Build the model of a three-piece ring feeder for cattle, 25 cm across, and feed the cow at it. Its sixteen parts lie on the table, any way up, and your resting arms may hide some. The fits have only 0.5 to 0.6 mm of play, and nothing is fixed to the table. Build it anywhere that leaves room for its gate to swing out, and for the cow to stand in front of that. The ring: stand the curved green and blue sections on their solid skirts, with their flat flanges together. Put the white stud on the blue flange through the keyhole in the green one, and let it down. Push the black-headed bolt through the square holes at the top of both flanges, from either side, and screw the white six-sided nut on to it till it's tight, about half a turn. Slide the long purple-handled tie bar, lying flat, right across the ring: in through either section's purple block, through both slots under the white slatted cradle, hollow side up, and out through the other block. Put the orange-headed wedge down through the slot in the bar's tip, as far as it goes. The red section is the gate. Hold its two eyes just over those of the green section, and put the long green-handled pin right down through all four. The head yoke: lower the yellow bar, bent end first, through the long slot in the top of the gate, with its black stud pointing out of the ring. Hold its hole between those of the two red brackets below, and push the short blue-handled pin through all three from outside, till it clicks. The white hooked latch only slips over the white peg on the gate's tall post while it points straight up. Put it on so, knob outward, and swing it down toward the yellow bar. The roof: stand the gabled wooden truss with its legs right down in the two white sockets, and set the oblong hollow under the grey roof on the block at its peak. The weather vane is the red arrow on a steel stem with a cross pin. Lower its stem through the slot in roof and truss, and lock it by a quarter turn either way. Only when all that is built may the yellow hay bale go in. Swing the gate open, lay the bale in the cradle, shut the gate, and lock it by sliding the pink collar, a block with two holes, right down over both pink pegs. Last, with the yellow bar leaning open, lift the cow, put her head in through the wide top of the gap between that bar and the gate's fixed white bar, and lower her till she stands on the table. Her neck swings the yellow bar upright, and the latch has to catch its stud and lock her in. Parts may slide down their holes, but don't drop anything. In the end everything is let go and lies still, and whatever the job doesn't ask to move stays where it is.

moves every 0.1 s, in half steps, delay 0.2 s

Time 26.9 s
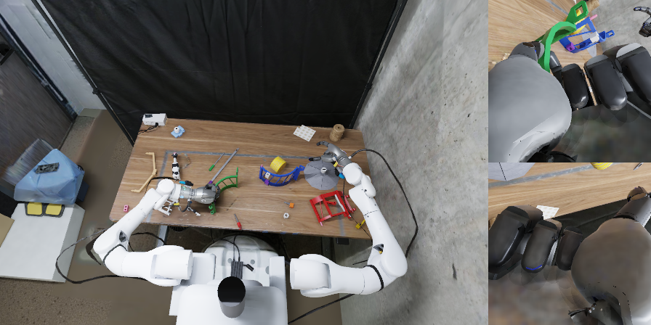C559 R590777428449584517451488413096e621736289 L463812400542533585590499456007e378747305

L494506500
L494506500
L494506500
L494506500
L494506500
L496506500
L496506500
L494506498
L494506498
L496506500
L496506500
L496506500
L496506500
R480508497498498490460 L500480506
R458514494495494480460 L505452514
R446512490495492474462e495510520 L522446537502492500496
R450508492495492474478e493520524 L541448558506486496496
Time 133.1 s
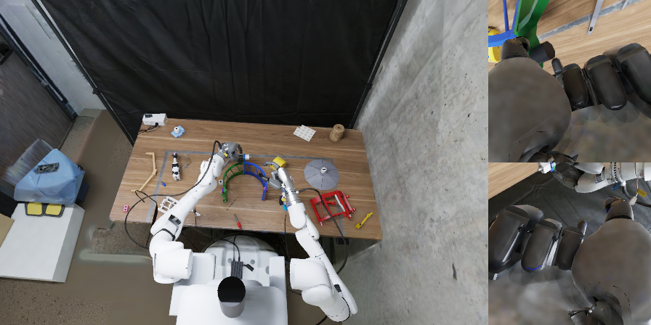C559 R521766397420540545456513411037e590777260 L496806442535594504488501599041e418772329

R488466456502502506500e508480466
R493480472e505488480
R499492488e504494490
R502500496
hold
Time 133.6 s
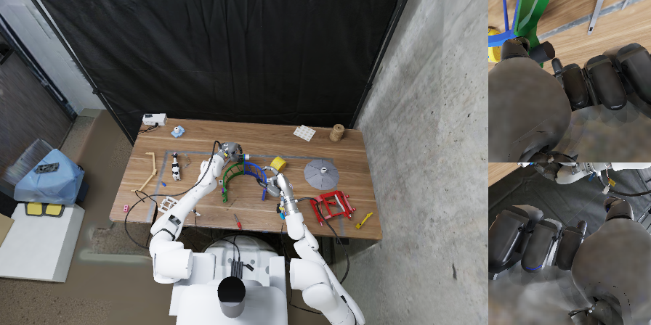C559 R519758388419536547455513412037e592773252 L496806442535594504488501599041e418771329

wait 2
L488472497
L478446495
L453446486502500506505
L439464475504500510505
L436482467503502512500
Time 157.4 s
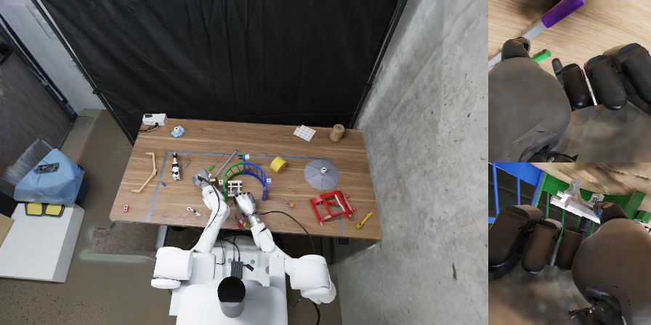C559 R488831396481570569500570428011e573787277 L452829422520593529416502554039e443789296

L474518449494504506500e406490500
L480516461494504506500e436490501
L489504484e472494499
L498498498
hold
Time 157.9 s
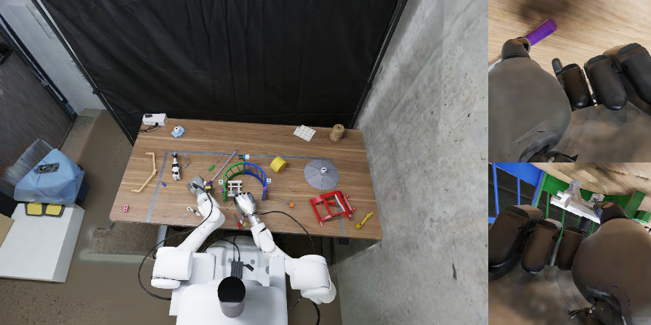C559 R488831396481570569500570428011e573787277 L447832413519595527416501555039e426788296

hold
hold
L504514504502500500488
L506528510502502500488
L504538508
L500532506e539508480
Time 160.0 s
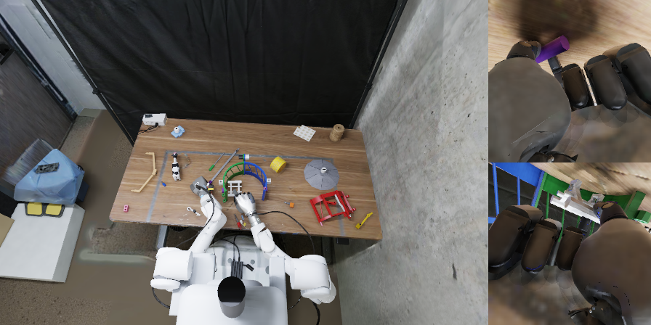C559 R488831396481570569500570428011e573787277 L450842418519594528417500556014e437790292

L498504496
L498504498
L498504498
L498504498
L500504498
L500504498
L500504498
L500504498
L500504498
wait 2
L500474498
L500444498
L476414505504506500490
L457394514508514500490e436492493
L430416511508518502490e427490473
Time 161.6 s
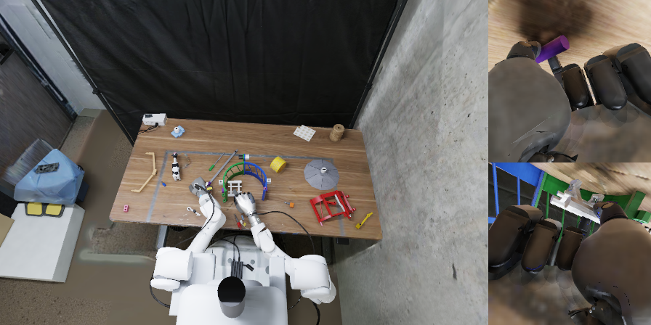C559 R488831396481570569500570428011e573787277 L448836415520595524418503557014e432789291

L424450507506522502490
L418466502504522502490
L414468500506524504490
L414472498506526504490
L420478496504522504490
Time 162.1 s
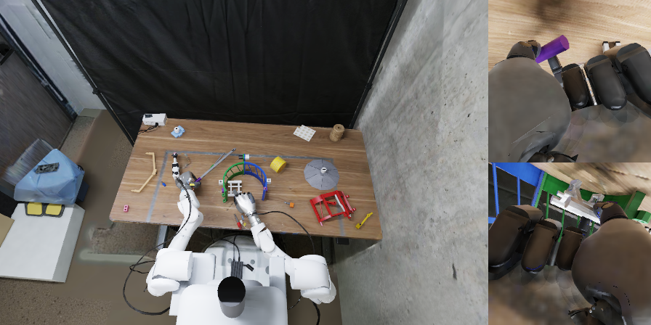C559 R488831396481570569500570428011e573787277 L432826415527594521431503572014e414785285

L420478496504524504490
L420482494506528504490
L426484495506522506490
L426490493504522506490
L430490493504528502490
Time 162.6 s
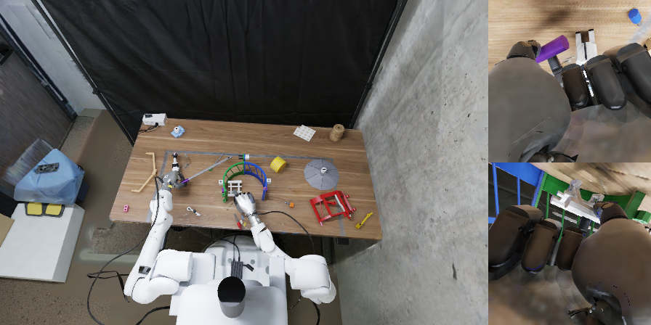C559 R488831396481570569500570428011e573787277 L414824413530594516448502586014e398776278

L430488497504522504490
L430490495504520504490
L434490493504526502490
L432490495502524502490
L430488499504522502490
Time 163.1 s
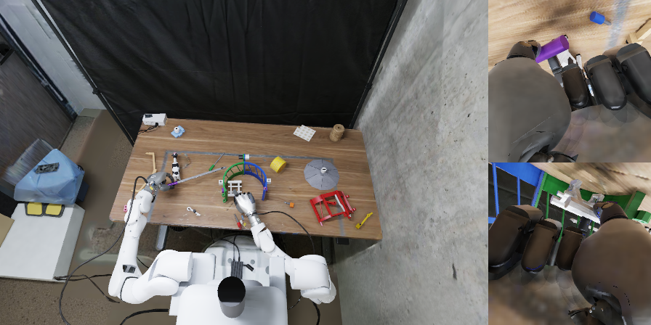C559 R488831396481570569500570428011e573787277 L400825408534594509470502595014e389767280

L430490497504524502490
L430496495504522502490
L470508493504522502490
L508522494504522500490
L522516499504514498490
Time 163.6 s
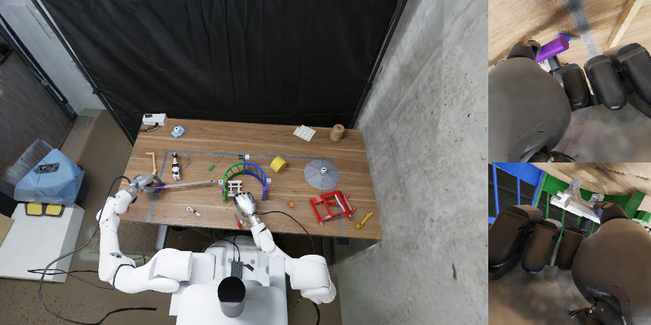C559 R488831396481570569500570428011e573787277 L384827404533594502489501599014e383760291

L520512509504506498490
L525512511504506500490
L530518505502506500490
L526512507504504498490
L520504509504504498490
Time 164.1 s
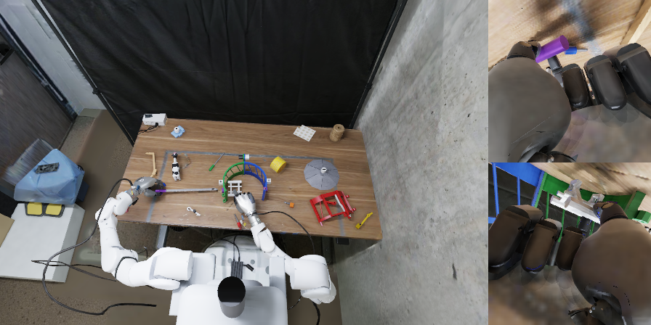C559 R488831396481570569500570428011e573787277 L387834403533594500496502600014e384760297

L518504507
L516502509
L518506507
L518506509
L518506509
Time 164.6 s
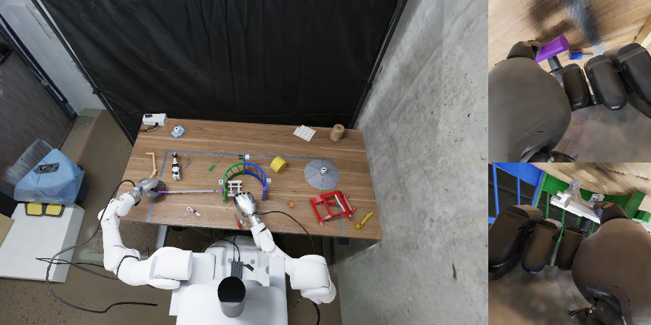C559 R488831396481570569500570428011e573787277 L389837403533594500496502600014e385761299

L516500509
L514496507
L512492507
L512492507
L512492507
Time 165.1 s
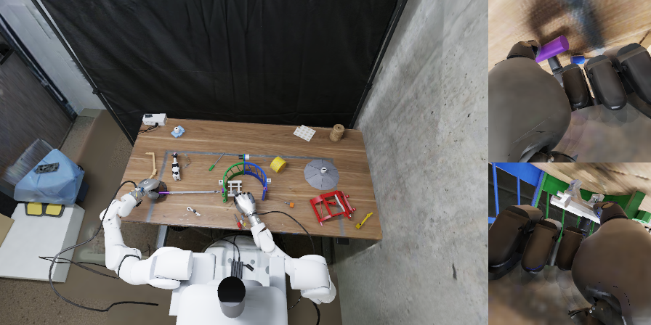C559 R488831396481570569500570428011e573787277 L389839403533594500496502600014e386762299

L512492507
L510494506
L506496504
L504498502
hold
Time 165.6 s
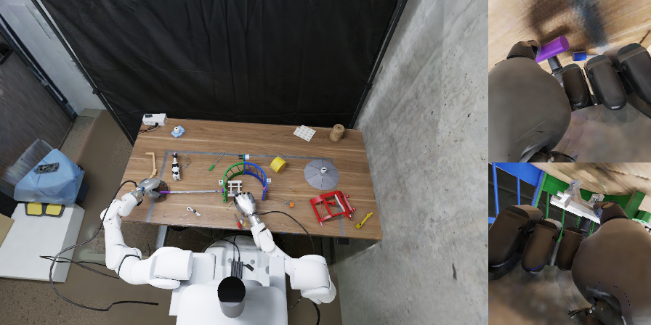C559 R488831396481570569500570428011e573787277 L391838403534594501497500600014e386762300

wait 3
L498500500
L496500498500500502490
hold
hold
L496498502
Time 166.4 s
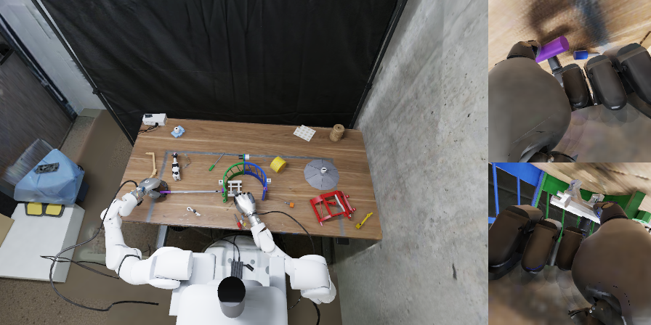C559 R488831396481570569500570428011e573787277 L391838403534594501498500600014e386762299

L496498502
L496498502
L496496502
L498498500
hold
hold
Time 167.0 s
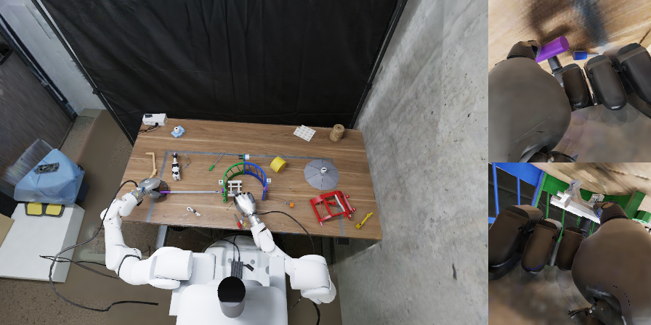C559 R488831396481570569500570428011e573787277 L391838404533594501497500600014e386762300

hold
L502500500500500494490
L502500500499502486490
L502500502500500490490
L504496508
L510498504
L512504497
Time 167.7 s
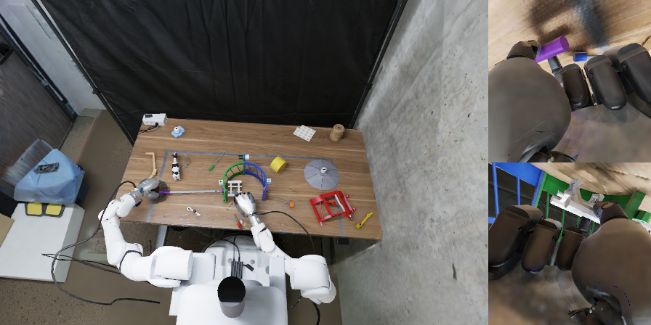C559 R488831396481570569500570428011e573787277 L391837404538592501497500600014e387761303

L516504497
L516504499
L516504497
L516504497
L516504497
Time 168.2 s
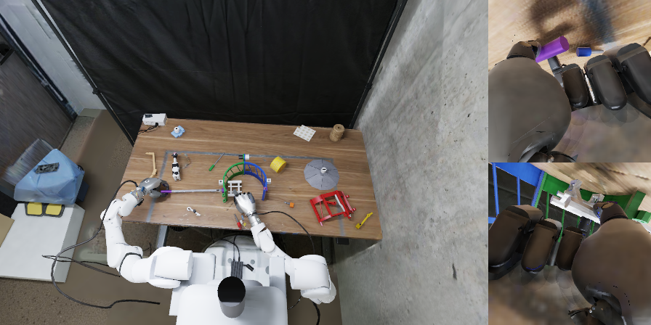C559 R488831396481570569500570428011e573787277 L393837404538592501497500600014e387762301

L516504495
L512504497
L508504498
L506504498
L504504498
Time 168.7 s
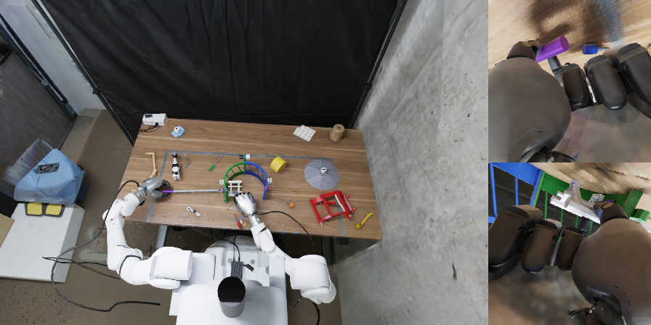C559 R488831396481570569500570428011e573787277 L395837404538592501498500600014e387763299

L504504498
L504504498
L504504498
L502504498
hold
hold
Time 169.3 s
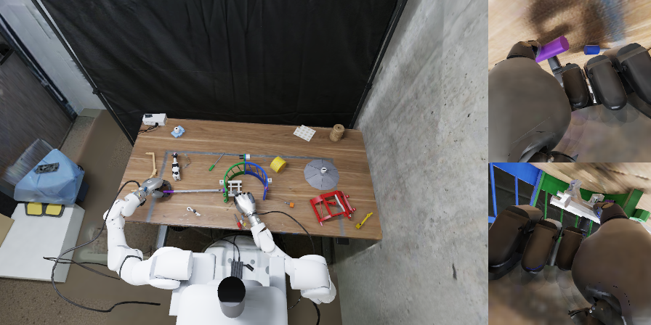C559 R488831396481570569500570428011e573787277 L396837404538592501498500600014e387764298

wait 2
L508500498
L514500495
L520500497
L520500497
L514500499
L512500499
L512498499
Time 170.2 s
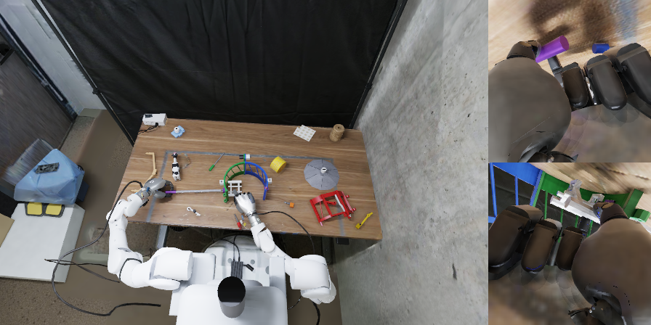C559 R488831396481570569500570428011e573787277 L400838403538592501498500600014e387765296

L514498499
L514498499
L516500499
L510500500
hold
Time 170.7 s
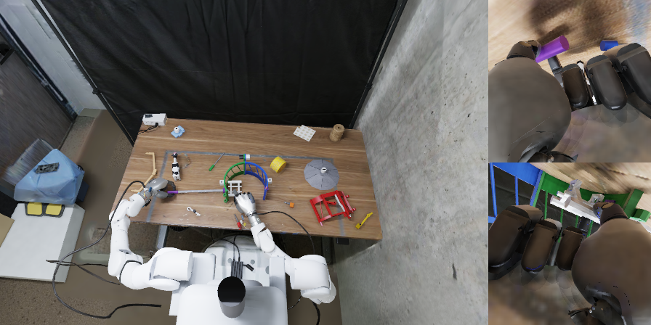C559 R488831396481570569500570428011e573787277 L403837403538592501498500600014e387765294

hold
hold
R506502500500498498492
R512502499498496498492
R512500501
R508496504
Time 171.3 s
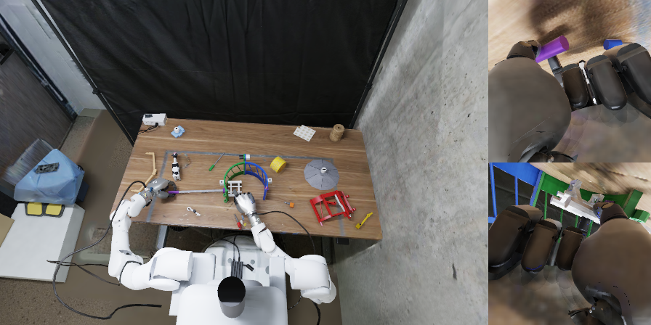C559 R488832396480571568502569428011e573787277 L403838403538592501498500600014e388766294

R502498502
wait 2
R504498502500498498492
R504498502
R502498502
hold
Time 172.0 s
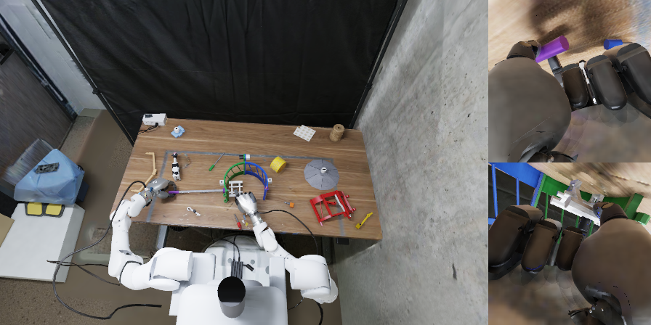C559 R490831396480571567503569428011e575786278 L403837403538592501498500600014e388766293

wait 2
L508498498
L516498497500498500490
L524498497
L528500499
L528500499
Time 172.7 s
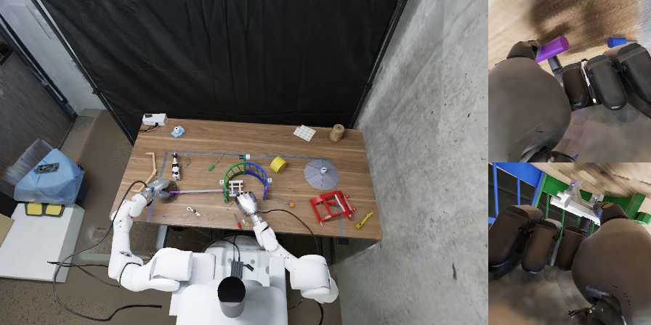C559 R490831396480571567503569428011e576786278 L406837403538592501497500600014e388766291

L526500499
L518500499
L514500501
L512500501
L514502501
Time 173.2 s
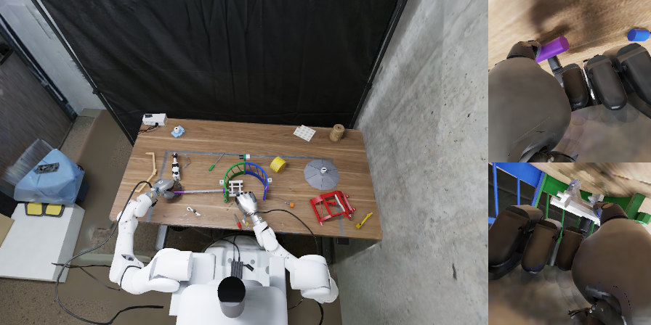C559 R490831396480571567503569428011e576786278 L411837403538592501497500600014e389768289

L510502500
L510502500
L514502499
L510502500
L504502500
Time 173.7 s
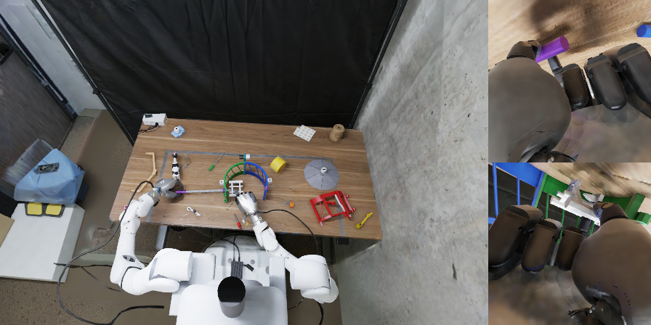C559 R490831396480571567503569428011e576786278 L414837403538592501497500600014e389768288

hold
hold
L512502499
L522502501
L532502501
L532502501
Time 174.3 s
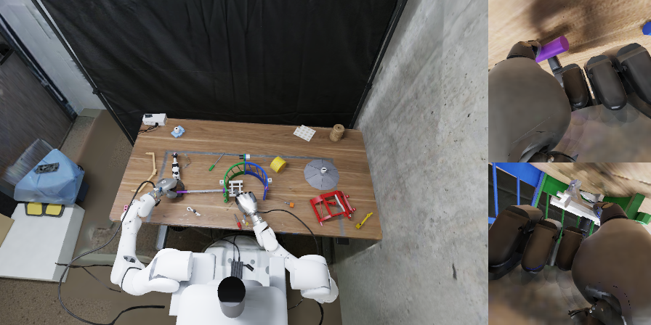C559 R490831396480571567503569428011e576786278 L416837403538592501497500600014e390769287

L524502499
L520500499
L518502499
L520500499
L522500499
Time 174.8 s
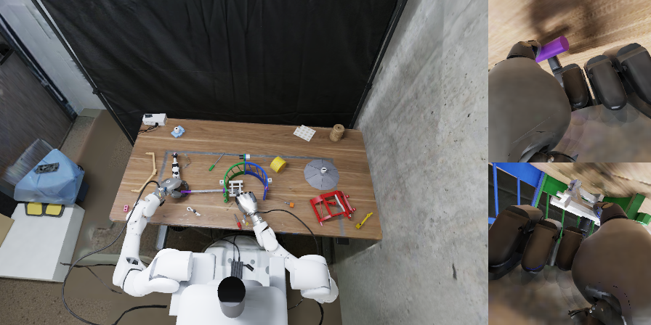C559 R490831396480571567503569428011e576786278 L421837404538593501496500600014e391770286

L524498499
L526498499
L522498499
L518500497
L514498497
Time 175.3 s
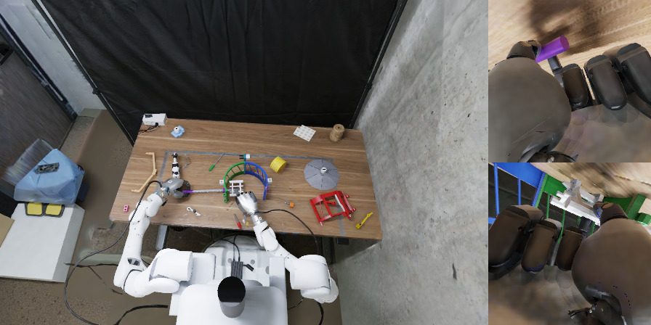C559 R490831396480571567503569428011e576786278 L423837404538593501496501600014e392771285

L510498498
L508500500
L508500500
L508500500
L506498500
hold
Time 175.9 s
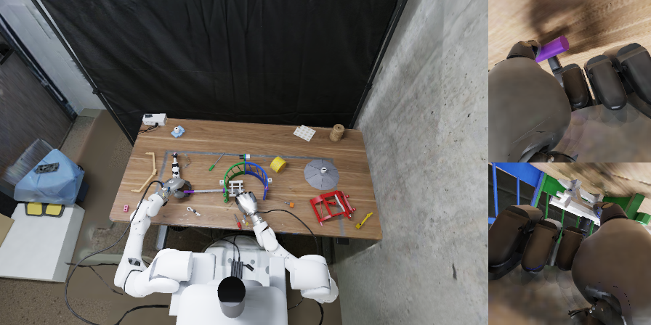C559 R489831396480571567503569428011e576786278 L425837404538592501496501600014e392771285

R504500502
R504500502
R504500502
R504500502
hold
R508500502 L510500498
R514500501500500502492 L520500497
R516500501 L530502497
R514500501 L534502496
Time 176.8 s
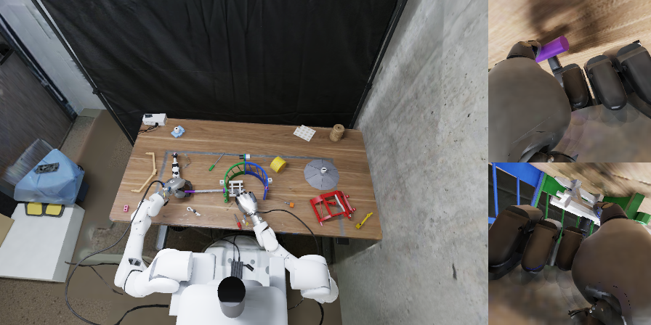C559 R491831396480571567503569428011e576786278 L427837404538592501497500600014e393772285

R514498501 L534502498
R510498500 L534504496
R504498496 L528504497
R498498494 L526502495
R496498494 L526502495
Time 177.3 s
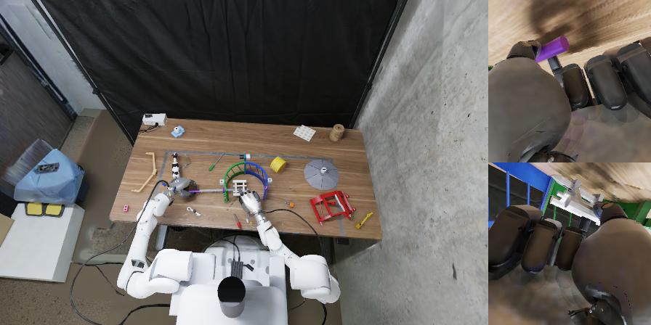C559 R495831397481571568502569428011e579785277 L433837404538593502496500600014e395774284

R498498494 L526502495
R498498494 L522504495
R502498498 L518504497
R506498498 L518504497
R508498500 L514502497
